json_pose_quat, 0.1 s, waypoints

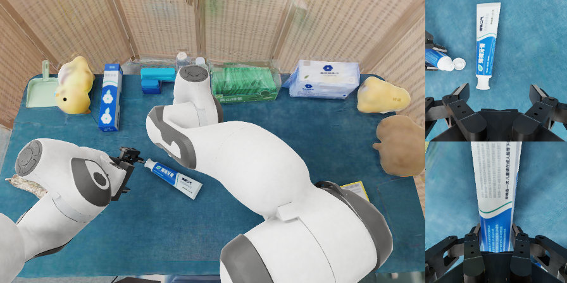R 567 129 32, -15 14 -98, -69 -72 0, 39. L 407 247 111, 16 -28 -94, -91 33 -26, 85. Camera 256 1 866, 35 3 -94, 12 -99 1
{"right": {"position": [0.567, 0.129, 0.032], "rotation": [0.037, -0.922, 0.372, 0.098], "gripper": 0.039}, "left": {"position": [0.407, 0.247, 0.111], "rotation": [0.013, 0.555, -0.815, 0.166], "gripper": 0.085}}

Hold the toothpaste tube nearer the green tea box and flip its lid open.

{"right": {"position": [0.567, 0.130, 0.031], "rotation": [0.040, -0.922, 0.372, 0.096], "gripper": 0.000}, "left": {"position": [0.406, 0.246, 0.111], "rotation": [0.012, 0.555, -0.815, 0.165]}}
